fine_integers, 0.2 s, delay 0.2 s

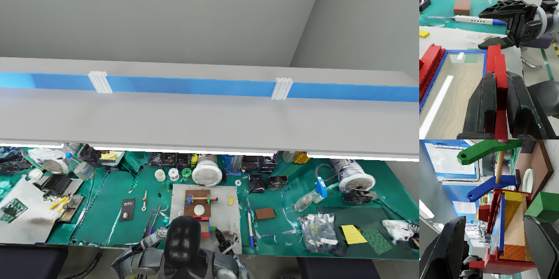R 161 -110 86, 82 57 2, 2 0 -100, 49. L 130 0 109, 10 -95 -30, -99 -12 5, 8. Camera -48 -66 1090, 64 3 -76, 7 -100 2
16063,-10978,8646,-14258,7383,-7604,4942,12981,-36,10902,15465,-13249,10821,820

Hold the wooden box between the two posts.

15432,-10680,8519,-14406,7317,-7288,4962,13938,1033,13697,14398,-13373,11045,0
